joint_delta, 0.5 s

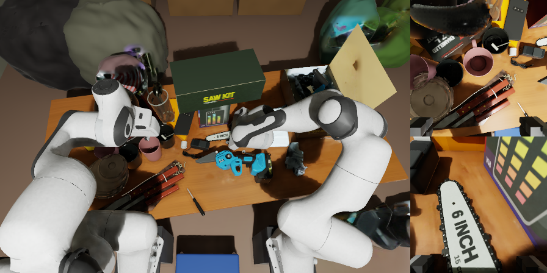R joints -28 51 41 -131 -7 181 -28, 501 -78 13, 10 51 -85, 98 -18 0, 74. L joints -1 -39 -1 -160 -1 120 44, 322 293 315, -2 0 -100, 0 -100 0, 78. Camera -97 20 1119, 47 2 -88, 1 -100 -2

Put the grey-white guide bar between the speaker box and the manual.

R519508480511492497498488
